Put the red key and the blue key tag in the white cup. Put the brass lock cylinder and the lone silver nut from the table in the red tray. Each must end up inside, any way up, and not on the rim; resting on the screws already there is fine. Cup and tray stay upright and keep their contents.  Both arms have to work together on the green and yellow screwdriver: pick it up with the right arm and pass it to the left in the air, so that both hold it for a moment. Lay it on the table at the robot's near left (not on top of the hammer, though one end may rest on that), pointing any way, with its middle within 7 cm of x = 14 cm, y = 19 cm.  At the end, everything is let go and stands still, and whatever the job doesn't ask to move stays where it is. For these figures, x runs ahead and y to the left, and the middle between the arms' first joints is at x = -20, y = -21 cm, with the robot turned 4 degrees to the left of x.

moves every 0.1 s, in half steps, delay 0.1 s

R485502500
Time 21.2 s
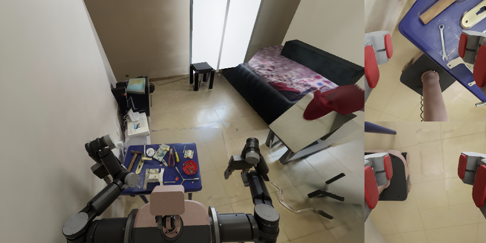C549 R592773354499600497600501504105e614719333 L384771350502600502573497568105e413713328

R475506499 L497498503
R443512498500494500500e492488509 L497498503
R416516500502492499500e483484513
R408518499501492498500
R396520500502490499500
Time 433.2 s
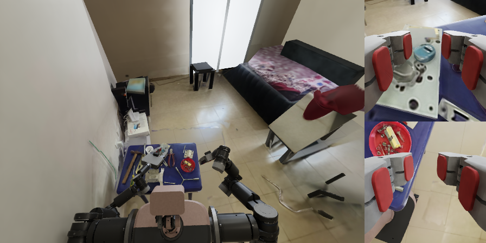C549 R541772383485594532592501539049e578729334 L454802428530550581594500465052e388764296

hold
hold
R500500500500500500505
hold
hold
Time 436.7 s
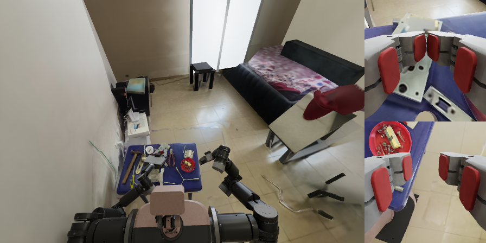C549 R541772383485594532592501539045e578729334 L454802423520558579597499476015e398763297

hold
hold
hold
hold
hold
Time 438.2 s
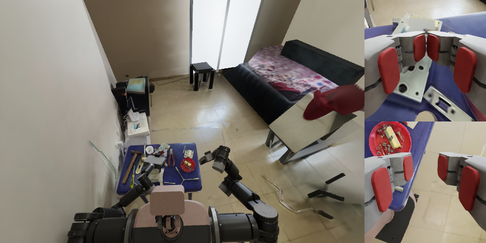C549 R541772383485594532592501539049e578729334 L454802423520558579597499476012e398763297

hold
hold
R500500500500500500505
hold
hold
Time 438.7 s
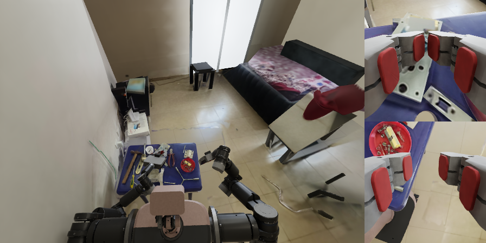C549 R541772383485594532592501539045e578729334 L454802423520558579597499476014e398763297

R500500500500500500505
L500500500500500500505
hold
hold
hold
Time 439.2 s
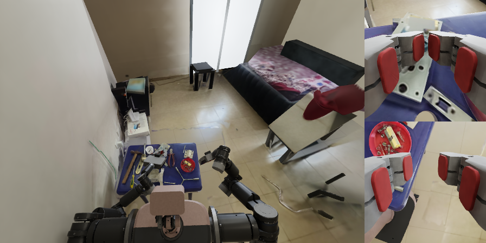C549 R541772383485594532592501539049e578729334 L454802423520558579597499476013e398763297

hold
hold
R500500500500500500505
hold
hold
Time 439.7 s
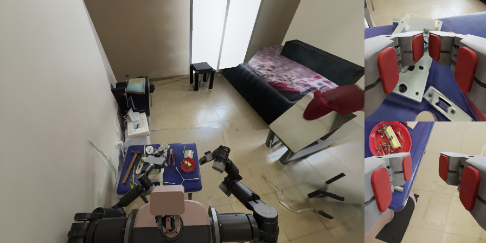C549 R541772383485594532592501539042e578729334 L454802423520558579597499476014e398763297

R500500500500500500505
hold
hold
hold
hold
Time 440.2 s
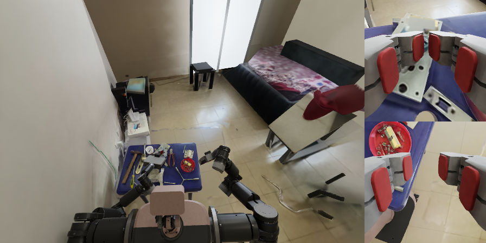C549 R541772383485594532592501539048e578729334 L454802423520558579597499476015e398763297

hold
hold
hold
hold
hold
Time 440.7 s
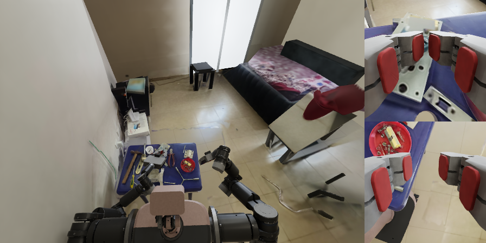C549 R541772383485594532592501539043e578729334 L454802423520558579597499476015e398763297

hold
hold
hold
hold
L499500502
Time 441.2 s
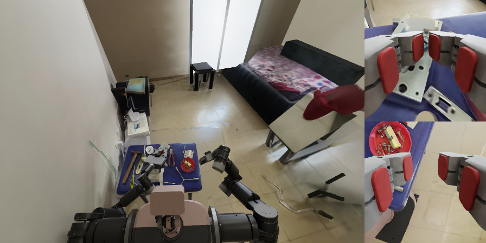C549 R541772383485594532592501539047e578729334 L454802423520558579597499476016e398763297

L499500504
L499500504
R500500500500500500505 L500500506
L500500506
L499500504
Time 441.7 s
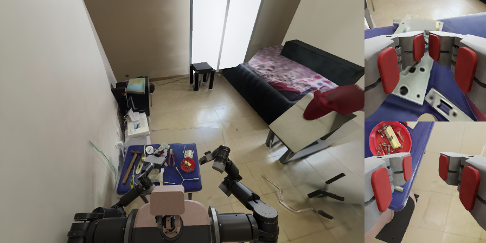C549 R541772383485594532592501539045e578729334 L454802424520558579597499476015e398763297

L499500504
L499500504
L500500506
L500498506
L500498506e510500497
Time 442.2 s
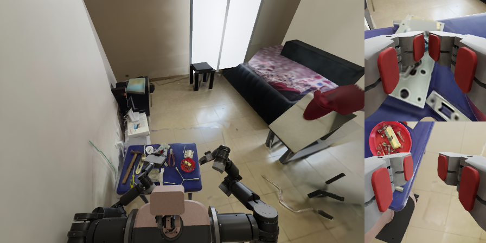C549 R541772383485594532592501539046e578729334 L454802425520558579597499476015e398762298

L499500504e510500497
hold
R500500500500500500506
hold
hold
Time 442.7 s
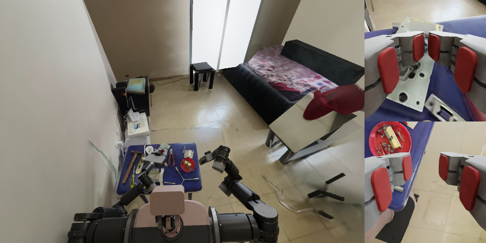C549 R541772383485594532592501539043e578729334 L454802426520557579597498476013e400762298

hold
hold
hold
hold
hold
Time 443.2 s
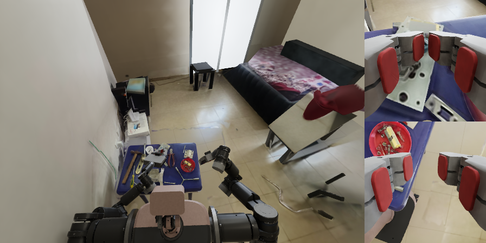C549 R541772383485594532592501539049e578729334 L454802426520558579597498476014e400762298

hold
hold
R500500500500500500505
hold
hold
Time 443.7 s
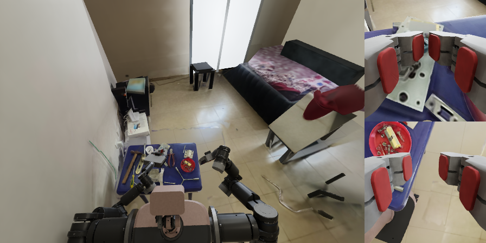C549 R541772383485594532592501539043e578729334 L454802426520558579597498476015e400762298

L501498502
L499500504
L499500504
L499500504
R500500500500500500505 L499500504
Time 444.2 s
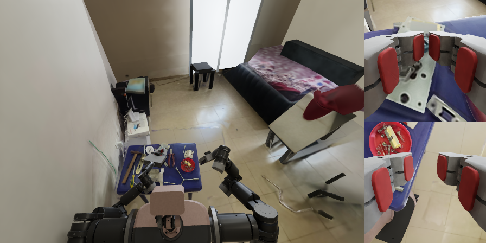C549 R541772383485594532592501539048e578729334 L454802426520558579597499476015e400762299

L499500504
L502498506
L500500506
L499500504
L501500504
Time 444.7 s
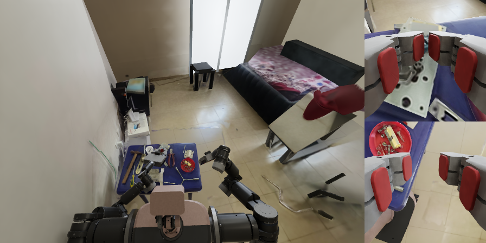C549 R541772383485594532592501539044e578729334 L453802428520558579597499476015e400762299

L501500504
L499498504
L499498504
hold
R500500500500500500506
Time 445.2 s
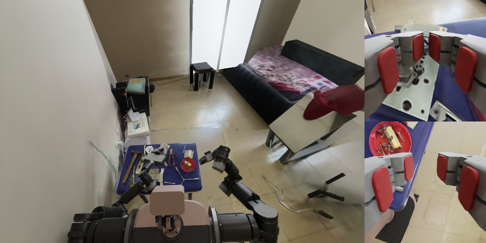C549 R541772383485594532592501539048e578729334 L453802429520558579597499476015e400761300

hold
hold
hold
hold
hold
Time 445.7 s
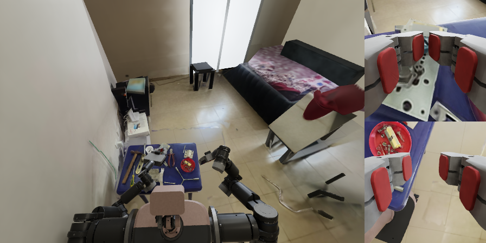C549 R541772383485594532592501539044e578729334 L453802429520558579597499476015e400761300

hold
hold
hold
hold
hold
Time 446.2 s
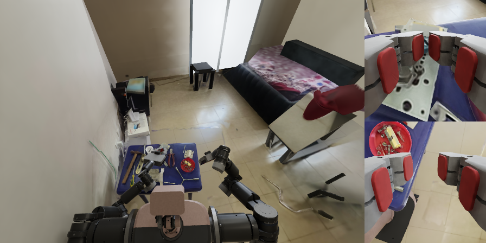C549 R541772383485594532592501539049e578729334 L453802429520558579597499476016e400761300

hold
hold
R500500500500500500505
hold
hold
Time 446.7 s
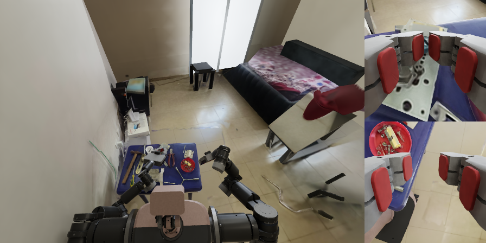C549 R541772383485594532592501539042e578729334 L453802429520558579597499476016e400761300

hold
hold
hold
hold
R500500500500500500505
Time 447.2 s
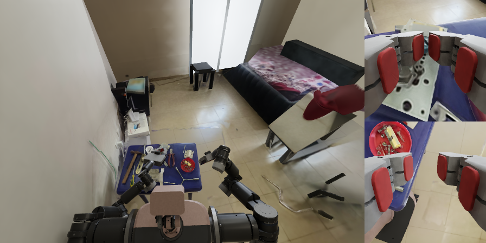C549 R541772383485594532592501539048e578729334 L453802429520558579597499476016e400761300

hold
hold
R500500500500500500505
hold
hold
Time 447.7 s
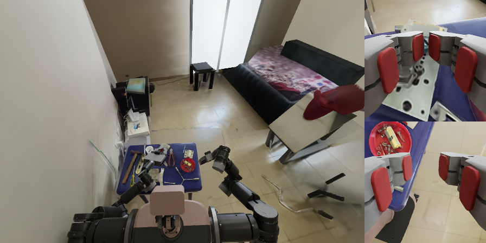C549 R541772383485594532592501539043e578729334 L453802429520558579597499476016e400761300

hold
hold
hold
hold
R500500500500500500506
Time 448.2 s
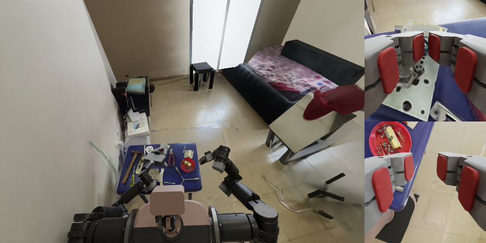C549 R541772383485594532592501539045e578729334 L453802429520558579597499476016e400761300

hold
hold
hold
hold
hold
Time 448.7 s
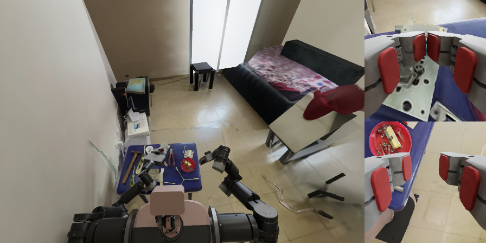C549 R541772383485594532592501539046e578729334 L453802429520558579597499476016e400761300

hold
R500500500500500500505
hold
hold
hold
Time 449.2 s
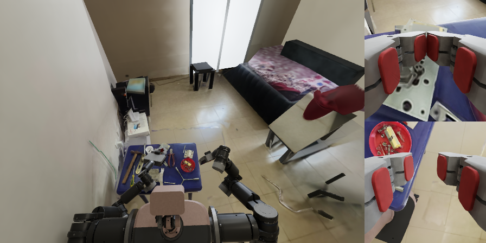C549 R541772383485594532592501539045e578729334 L453802429520558579597499476013e400761300

hold
hold
hold
hold
hold
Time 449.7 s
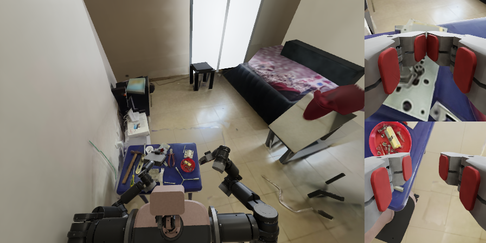C549 R541772383485594532592501539048e578729334 L453802429520558579597499476013e400761300

hold
R500500500500500500505
hold
hold
hold
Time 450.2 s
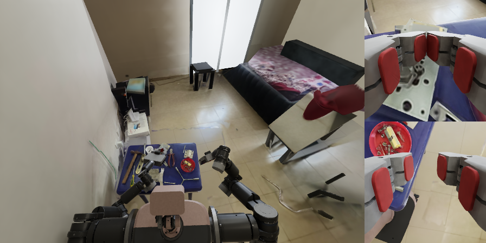C549 R541772383485594532592501539045e578729334 L453802429520558579597499476013e400761300

hold
hold
hold
R500500500500500500505
hold
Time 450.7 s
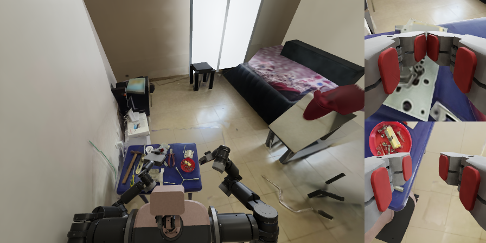C549 R541772383485594532592501539047e578729334 L453802429520558579597499476013e400761300

hold
R500500500500500500505
hold
hold
hold
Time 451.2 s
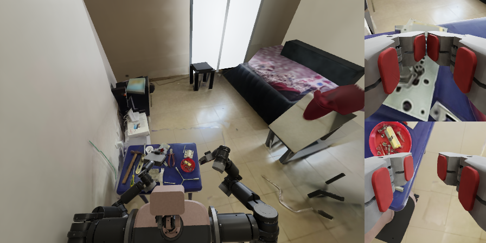C549 R541772383485594532592501539045e578729334 L453802429520558579597499476013e400761300

hold
hold
hold
R500500500500500500505 L499496498
L499492496
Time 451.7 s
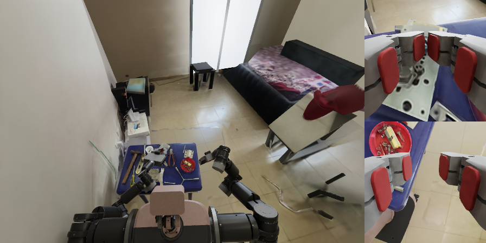C549 R541772383485594532592501539048e578729334 L453802428520558579597499477012e400761300

L499494496
hold
hold
hold
hold
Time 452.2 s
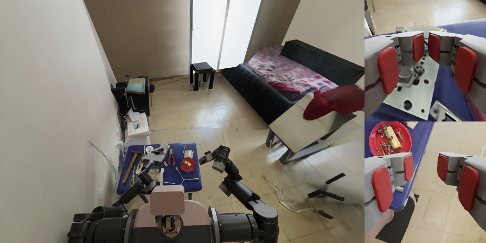C549 R541772383485594532592501539045e578729334 L453801428520558579597499477014e400761300

hold
hold
hold
R500500500500500500505
hold
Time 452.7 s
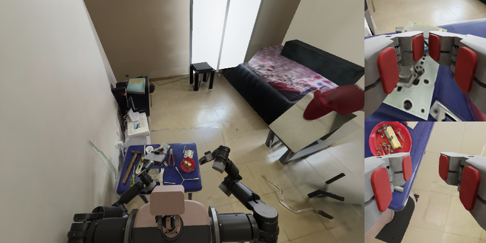C549 R541772383485594532592501539048e578729334 L453801428520558579597499476014e400761300

hold
hold
hold
hold
hold
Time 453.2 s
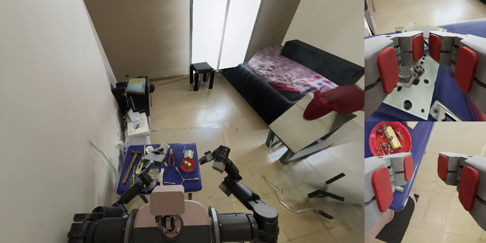C549 R541772383485594532592501539045e578729334 L453801428520558579597499476015e400761300

hold
hold
L500500500500500500505
hold
hold
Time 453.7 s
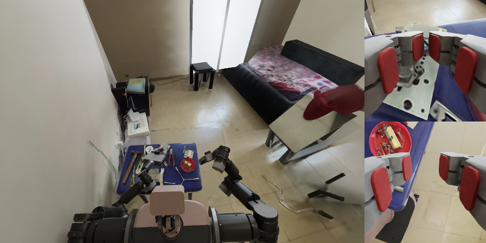C549 R541772383485594532592501539047e578729334 L453801428520558579597499476016e400761300

hold
R500500500500500500505
hold
hold
hold
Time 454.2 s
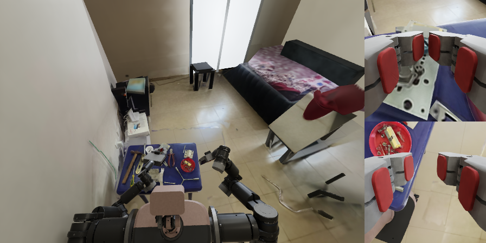C549 R541772383485594532592501539047e578729334 L453801428520558579597499476016e399761300

L499488504502502501538
L500476506504502501539
L498484520512504498513
L495498531520506496500
L491508517512504498506
